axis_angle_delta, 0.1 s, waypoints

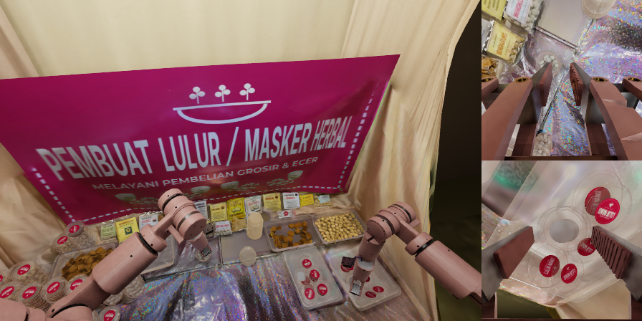R 402 -384 28, 4 -15 -99, 88 -46 11, 68. L 459 121 130, 22 -10 -97, -80 -59 -12, 22. Base. Camera 57 1 833, 77 0 -63, 1 -100 0

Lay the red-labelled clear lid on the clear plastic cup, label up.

right position: 0.0 0.0 -0.3; rotation: 0.45 0.08 0.89 0.8; gripper: 7.0
left position: 0.0 -0.1 0.1; rotation: -0.46 0.73 -0.50 0.2; gripper: 2.3
base: 0.0 0.0 0.0
